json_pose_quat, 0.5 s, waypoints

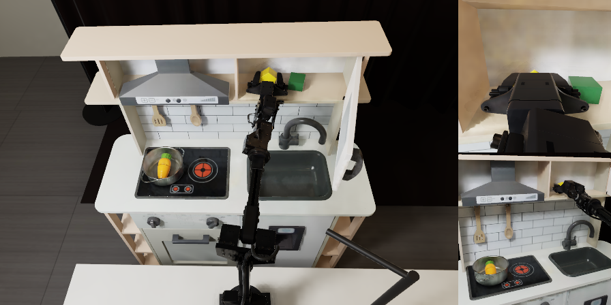R 455 -78 292, 99 -16 6, -16 -99 0, 40. Camera -199 8 831, 62 2 -79, -1 -100 -4
{"arm": {"position": [0.455, -0.078, 0.292], "rotation": [0.057, 0.684, -0.056, 0.725], "gripper": 0.040}}

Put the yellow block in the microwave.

{"arm": {"position": [0.455, -0.078, 0.295], "rotation": [0.058, 0.682, -0.056, 0.727], "gripper": 0.050}}
